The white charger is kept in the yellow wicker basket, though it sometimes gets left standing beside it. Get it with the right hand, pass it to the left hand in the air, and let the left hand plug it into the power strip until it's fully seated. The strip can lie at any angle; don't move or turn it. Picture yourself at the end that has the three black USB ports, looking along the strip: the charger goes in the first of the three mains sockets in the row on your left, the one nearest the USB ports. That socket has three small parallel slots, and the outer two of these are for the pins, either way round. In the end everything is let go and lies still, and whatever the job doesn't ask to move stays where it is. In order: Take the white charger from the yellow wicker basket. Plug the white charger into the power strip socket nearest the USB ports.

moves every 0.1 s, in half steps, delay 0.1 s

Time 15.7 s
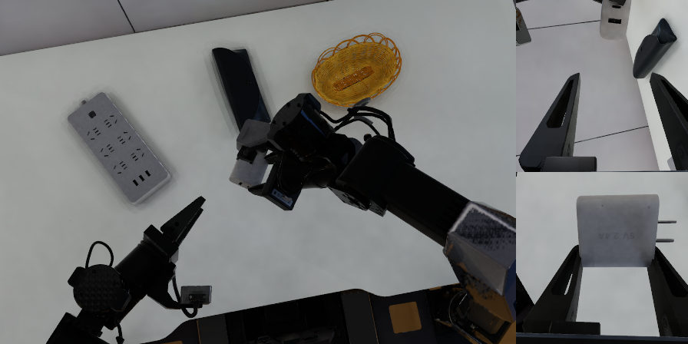C578 R497679284442581507535518592050 L482673274565521573479597491057

R493498493 L538514517505512509500
L519506507501506504500
L508502501
hold
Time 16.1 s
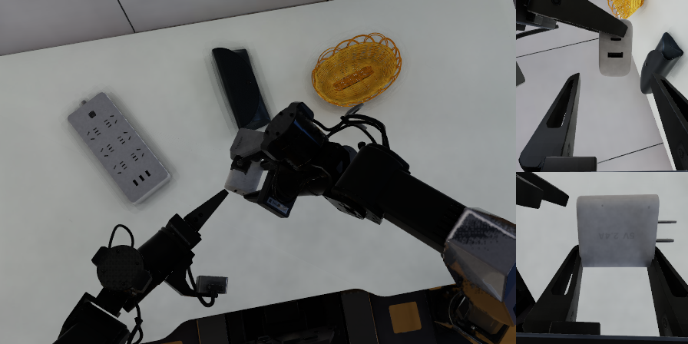C578 R497679283441581506534517593050 L486674277568523570475597493057

hold
hold
L517506509
L529510517498500502500
L536516527
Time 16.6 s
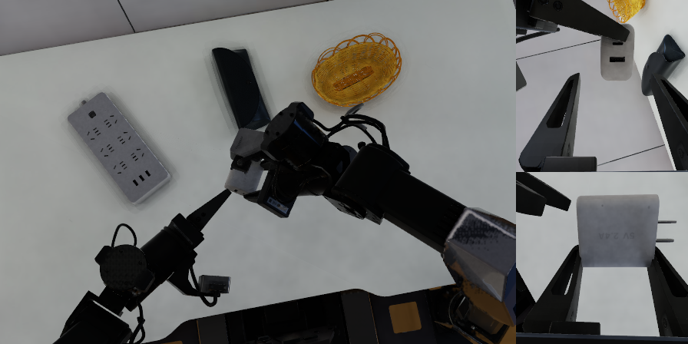C578 R497679283442581506534517592050 L489675278568523570474596493057

L535514530
L530512527
L523508522
L516504513
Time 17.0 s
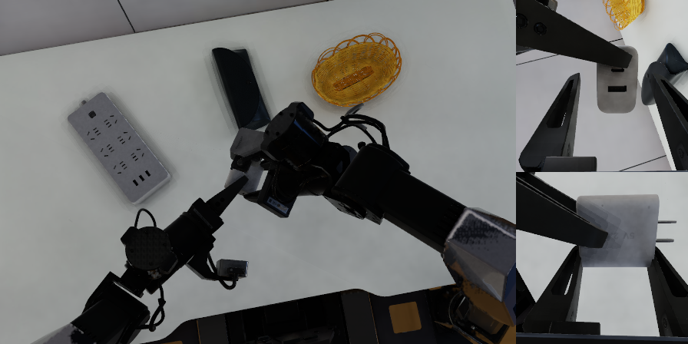C578 R497679283442581506534517592050 L495677283568524569474596492057

L510502510
L505502505500500500460
L504502503500500500460
L502500500500500500471
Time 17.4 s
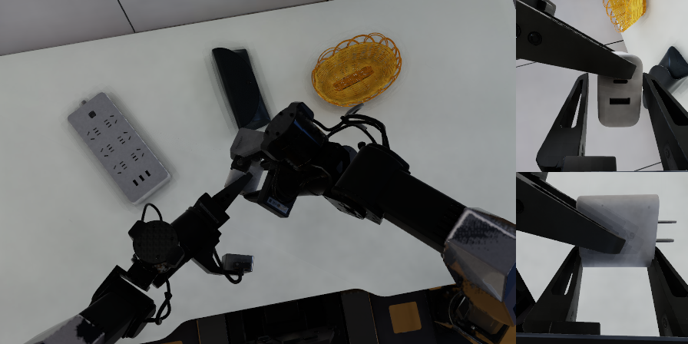C578 R497679283442581506534517592050 L496678284568524569474596492028

L502500500500500500487
L502500500500500500487
L502500500500500500487
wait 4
R500500500500500500529
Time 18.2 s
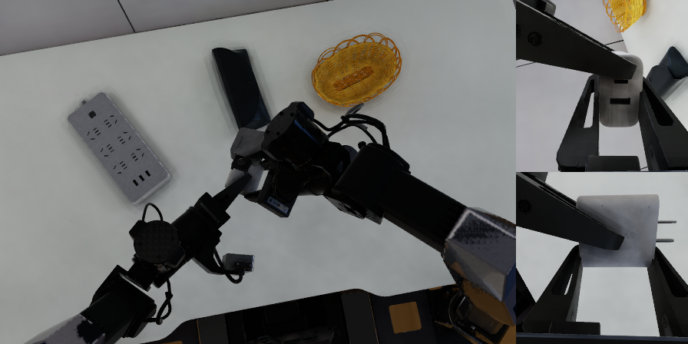C578 R497679283442581506534517592050 L496678284568524569474596492028

R500500500500500500529
R500500500500500500521
hold
hold
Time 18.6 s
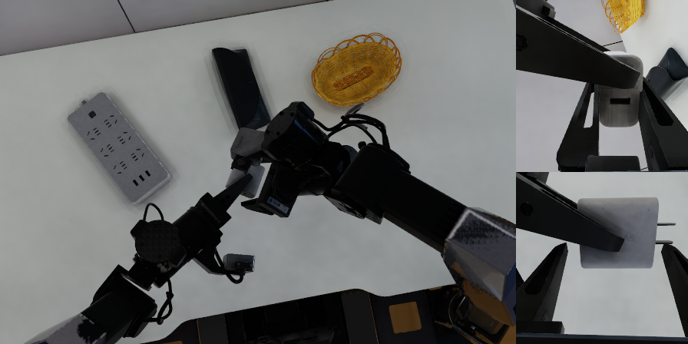C578 R497679283442581506534517592077 L496678284568525569473596492028

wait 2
R513484498 L489498502499496496490
R525466496 L484498501497490493490
R546430494 L471500501492480486490
R564402493 L462500499487472480490
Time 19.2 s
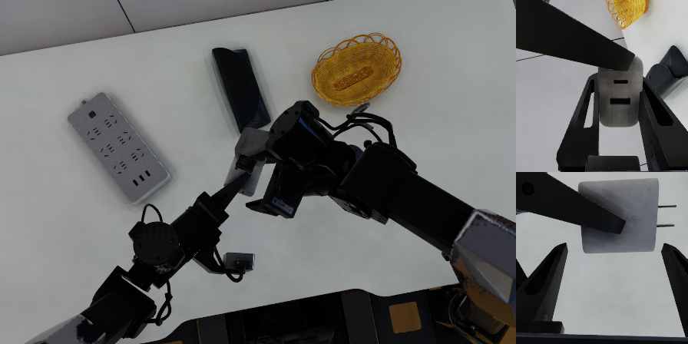C578 R501675282443582506535518592077 L494677285564523573480597488028

R556410495 L455500500485462471490
R541430497 L453500502483456467490
R521466497 L455504500481456466490
R508488499 L457504503481456466490
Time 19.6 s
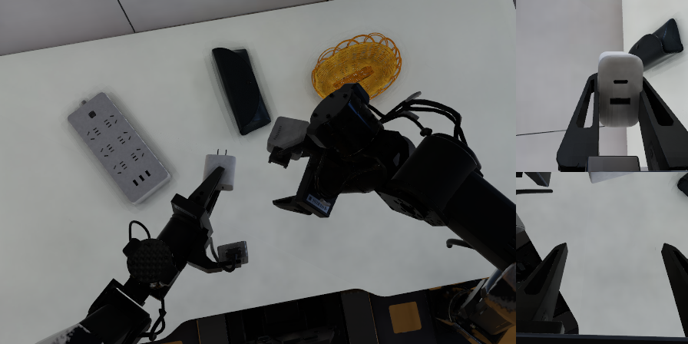C578 R510661281441581507535517592077 L482677287540520589514595472028

L459502505481456466490
L459504505481456466490
L459504505479454466490
L460500507481454466490
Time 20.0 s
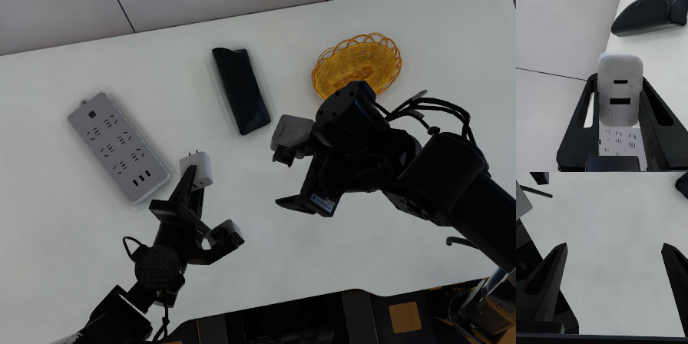C578 R510661281442581507535517592077 L473680288514527595547583469028

L462498510481456466490
L459500511481456466490
L457500513481454466490
L457502513481452466490
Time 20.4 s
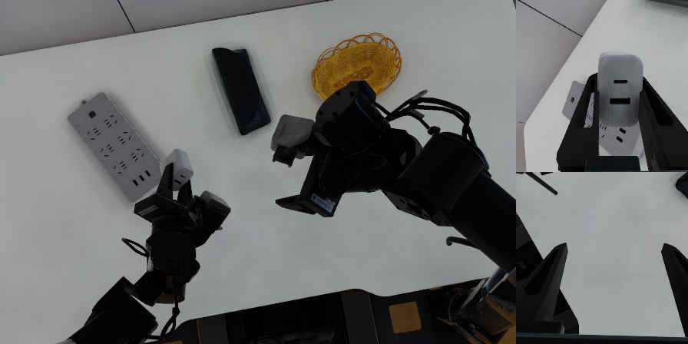C578 R510661281442581507535517592077 L465681290492540592575563479028

L455502515481452466490
L455504515479452468490
L453508514479452468490
L455508516479452468490
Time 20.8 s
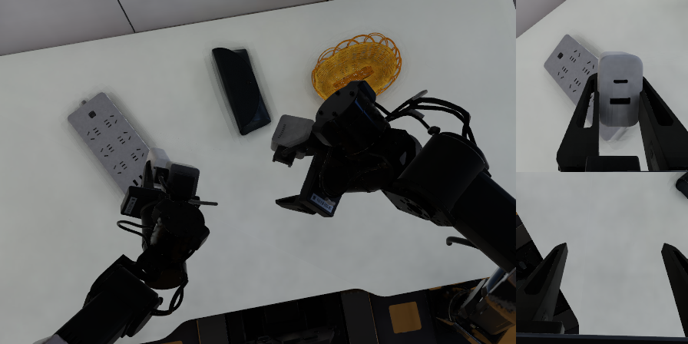C578 R510661281442581507535517592077 L457682291477554581591542498028

L455510516479452468490
L455512516479452468490
L455514516479452466490
L455516515478452466490
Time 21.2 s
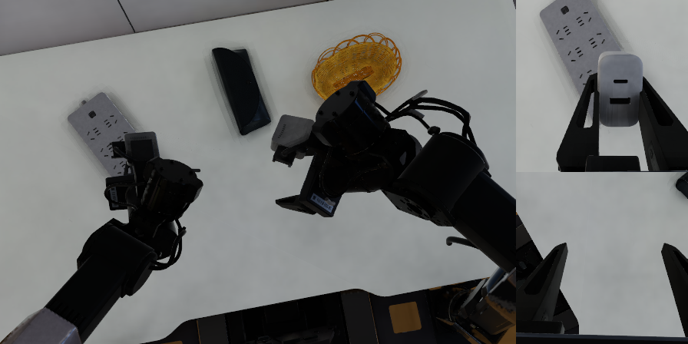C578 R510661281442581507535517592077 L449685294469573560594517529028

L455520515478452466490
L455524515479452468490
L458528511480458472490
L464530510484466477490
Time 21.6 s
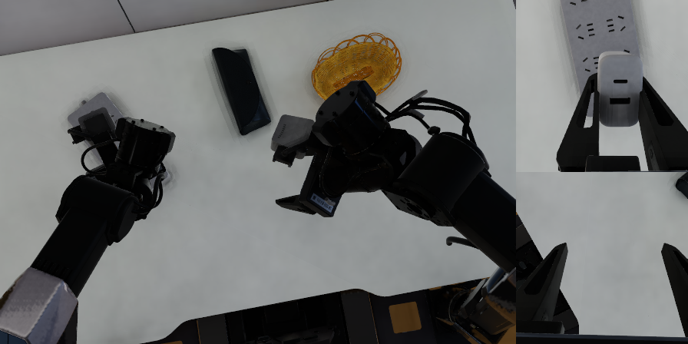C578 R510661281442581507535517592077 L442690296472587540584502554028

L470524507488476486490
L477520504493484491490
L488512500497494495490
L492506497
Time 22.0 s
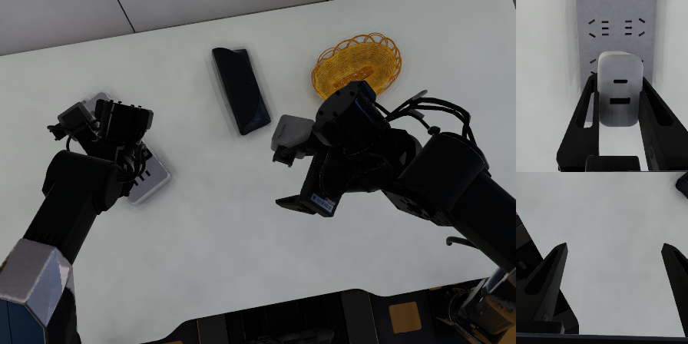C578 R510661281442581507535517592077 L438693297474590534579499562028

L496502497
hold
hold
L496502497
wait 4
L498506498
L496510497500498502490
L494514497
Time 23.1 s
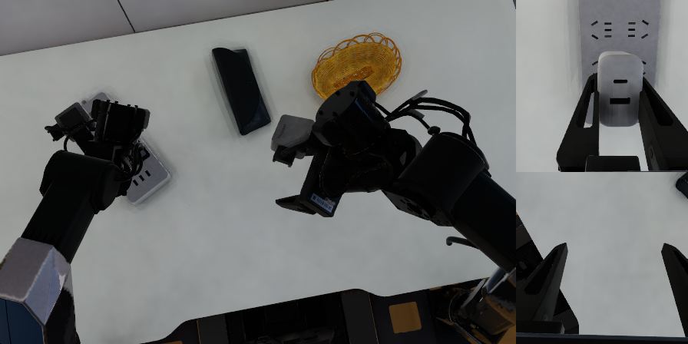C578 R510661281442581507535517592077 L438695297474590534578500562028

L496514499500496500490
L496510499
L498506502
L498508502
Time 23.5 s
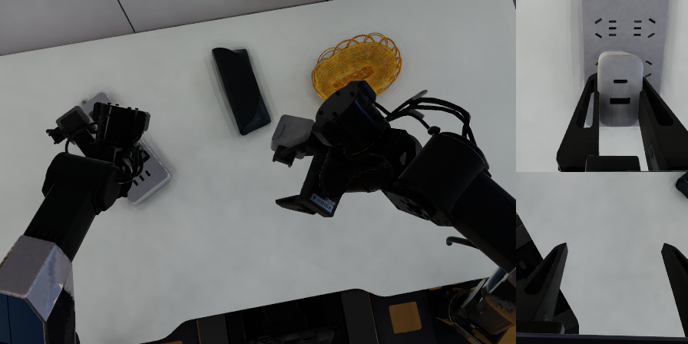C578 R510661281442581507535517592077 L437696297473591533578500563028

L500506502
L500504500
hold
hold
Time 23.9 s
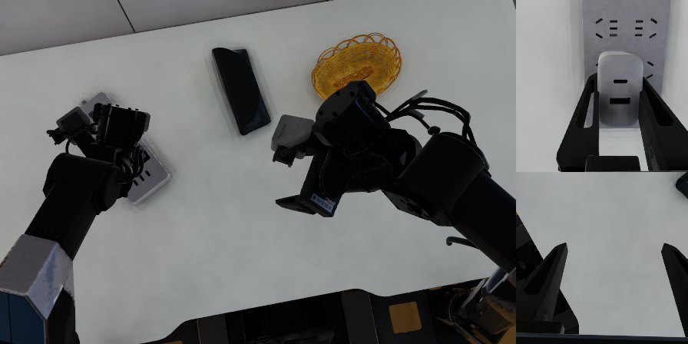C578 R510661281442581507535517592077 L437697297473591533578500563028

hold
hold
L499496504
L497492506
L497496504
L497500504
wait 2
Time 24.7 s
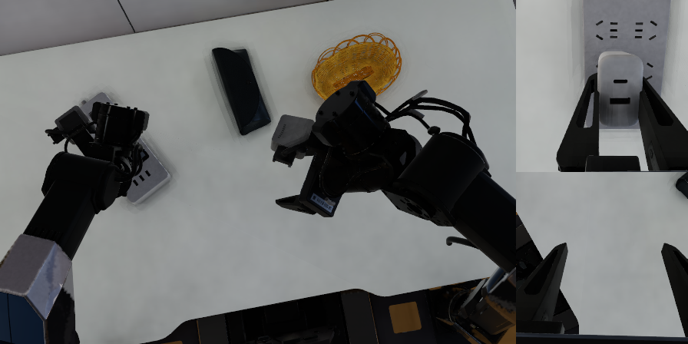C578 R510661281442581507535517592077 L437696297473590533577500564028

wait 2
L500502500
L502504502
L502506502
L502506500
L500506498
L500506498
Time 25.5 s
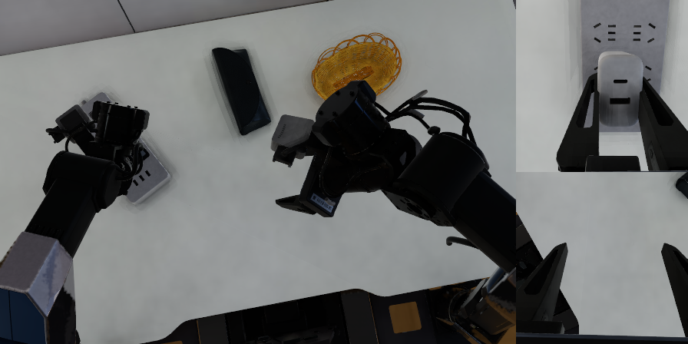C578 R510661281442581507535517592077 L437697298473590533577499564028

L500508498
L500510500
L500506498
hold
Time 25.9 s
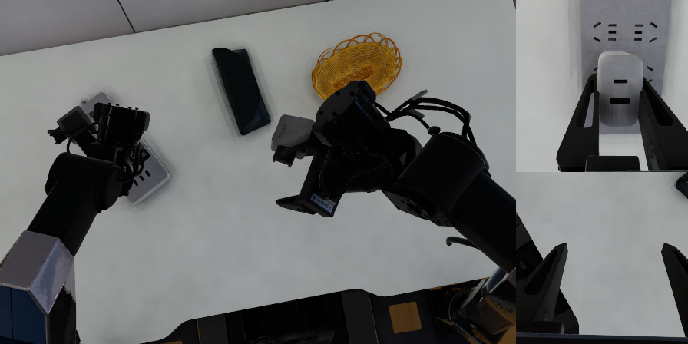C578 R510661281442581507535517592077 L437698297473590533577499564028

hold
hold
L500508498
L500514498
L500514498
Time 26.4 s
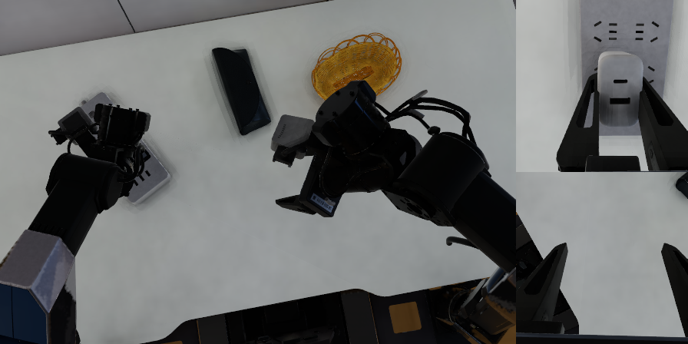C578 R510661281442581507535517592077 L437700297473590533577499564028

L502514498
L502514500
L500510500
L500504498
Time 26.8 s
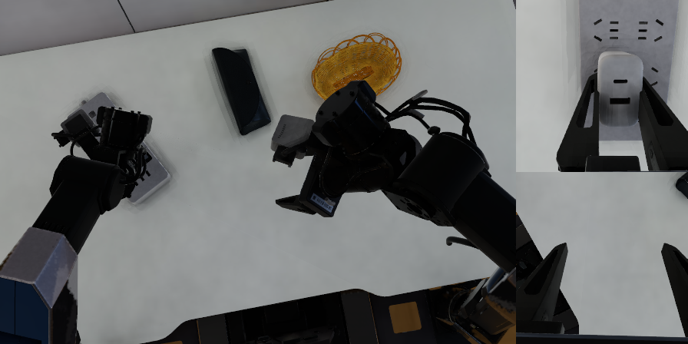C578 R510661281442581507535517592077 L437702297473590533577499564028

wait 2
L502504498
L502506500
L500506500
L500506500
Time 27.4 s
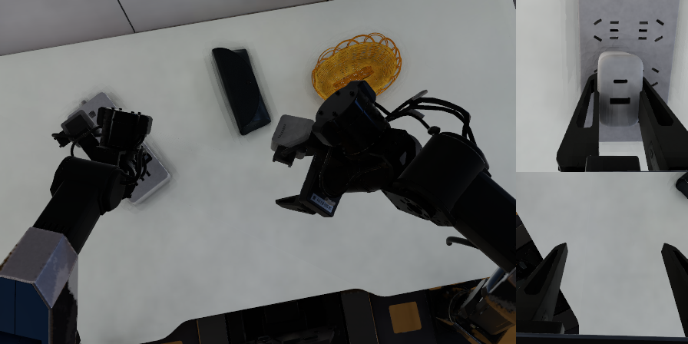C578 R510661281442581507535517592077 L437702297473590534577499564028

L500506500
L502506500
L502506500
L500506500
L500506500
L500506500
L500506500
L502506498
L500506498
L500506500
L500506500
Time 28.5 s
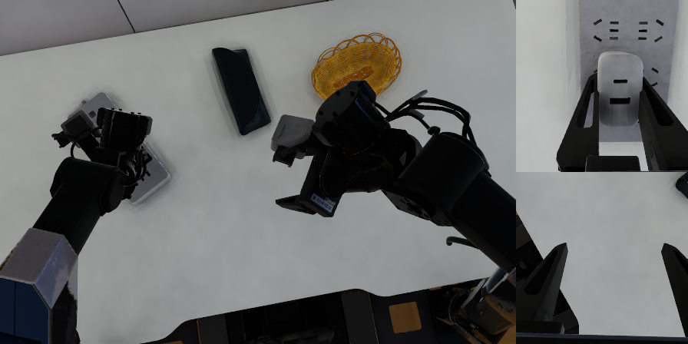C578 R510661281442581507535517592077 L437702297473590534577499564028

L500506498498500500529
L500506500498500500529
L500500498498500500521
L500492500
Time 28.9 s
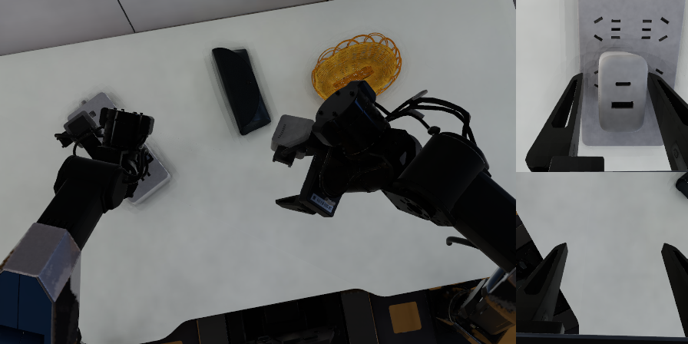C578 R510661281442581507535517592077 L437704297473591532577501564056

L500492500
L500494500
L500496502
L505480495
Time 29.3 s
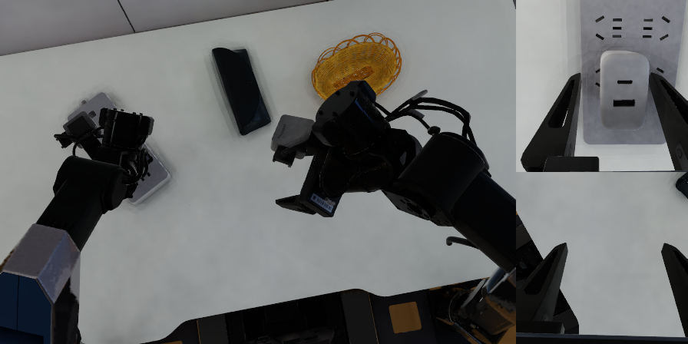C578 R510661281442581507535517592077 L437703297473591532577501564056

L510462488
L520436481
L528420477
L526426480
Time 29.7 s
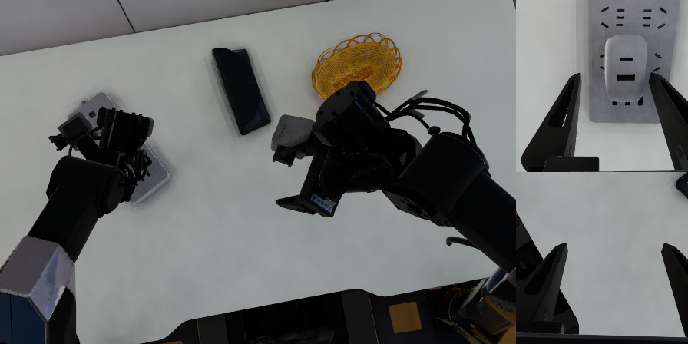C578 R510661281442581507535517592077 L440692292473591531577501564056

L521440485
L512468492
L506488499
hold
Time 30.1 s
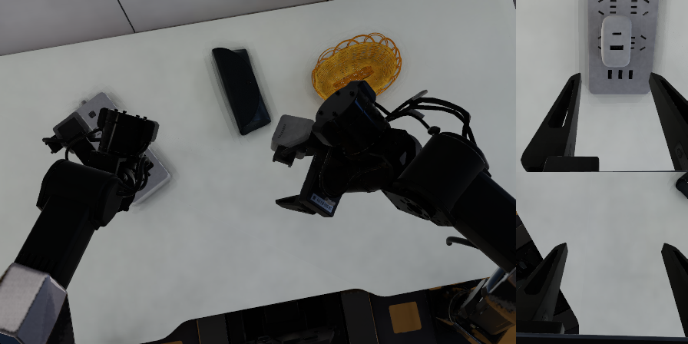C578 R510661281442581507535517592077 L441686291473591532577500564056

hold
hold
hold
hold
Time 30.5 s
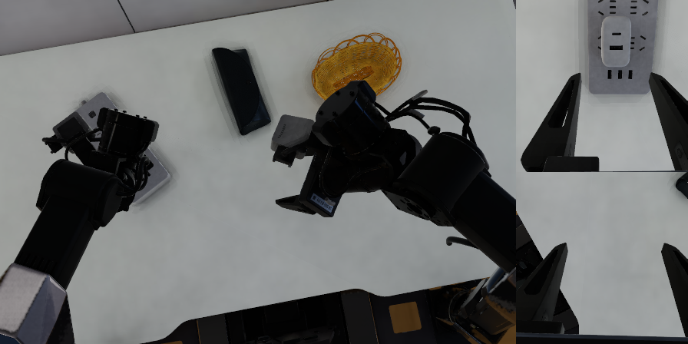C578 R510661281442581507535517592077 L441686291473591533577500564056

hold
hold
hold
hold
